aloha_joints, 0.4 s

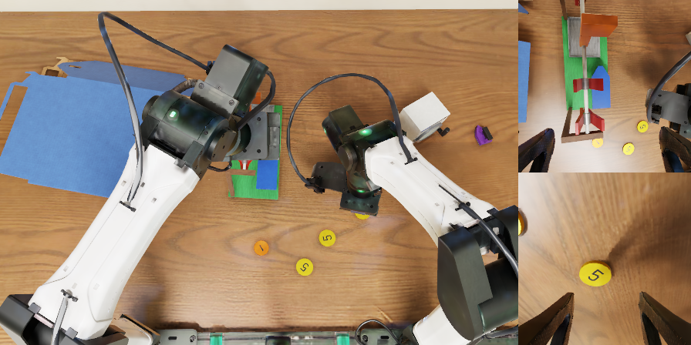R joints 23 103 68 -61 9 -52, 280 -167 54, -5 -19 -98, 97 -26 0, 49. L joints -32 93 99 -70 2 -28, 322 53 253, 35 -24 -91, -8 -97 22, 79. Camera 53 36 883, 32 0 -95, 0 -100 0
[-0.551, 1.625, 1.731, -1.228, 0.039, -0.490, 0.85, 0.398, 1.798, 1.195, -1.071, 0.160, -0.916, 0.53]

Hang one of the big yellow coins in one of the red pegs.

[-0.541, 1.626, 1.722, -1.231, 0.017, -0.498, 0.86, 0.409, 1.821, 1.120, -1.026, 0.204, -0.919, 0.54]
